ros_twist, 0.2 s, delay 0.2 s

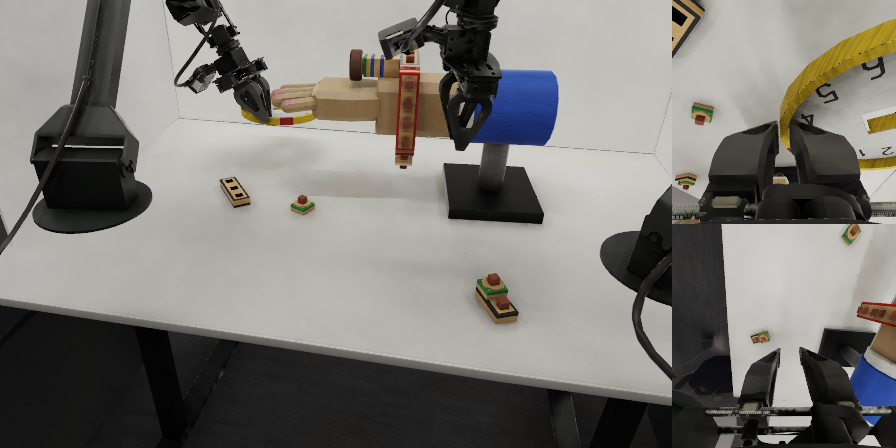R 226 -97 219, 2 4 -100, 98 18 3, 27. L 507 269 121, -9 -49 -87, 99 -11 -4, 6. Camera -451 -73 476, 84 17 -52, 20 -98 0

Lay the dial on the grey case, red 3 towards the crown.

right_twist: {linear: {x: 0.000, y: 0.000, z: 0.000}, angular: {x: 0.00, y: 0.00, z: 0.00}}
right_gripper: {position: 0.029}
left_twist: {linear: {x: -0.068, y: 0.068, z: 0.183}, angular: {x: 0.04, y: 0.00, z: -0.48}}
left_gripper: {position: 0.000}
